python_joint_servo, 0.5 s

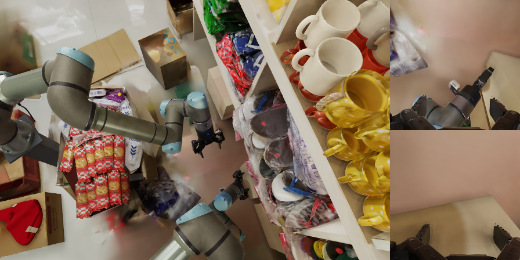R joints 95 0 78 -210 -93 31, 742 -292 -354, 66 1 -75, 33 89 31, 88. L joints 48 -26 63 -144 -118 57, 642 -89 -81, -12 -52 -85, 98 -22 0, 88. Camera 412 -260 1087, 19 25 -95, 78 -62 0
right.servo_j([1.653, 0.007, 1.357, -3.662, -1.621, 0.544])
right.gripper.move(0.088)
left.servo_j([0.840, -0.456, 1.107, -2.515, -2.065, 1.003])
left.gripper.move(0.088)

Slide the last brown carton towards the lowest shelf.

right.servo_j([1.690, -0.205, 1.585, -3.657, -1.683, 0.543])
